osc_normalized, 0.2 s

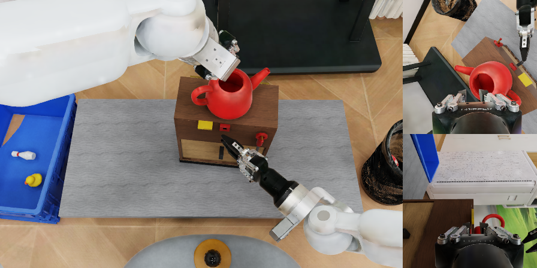R 428 -27 469, 71 71 -2, 2 0 100, 19. L 534 -37 610, 36 -37 -85, -61 60 -52, 26. Camera 84 27 1233, 43 0 -90, 0 -100 0

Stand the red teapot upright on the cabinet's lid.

done
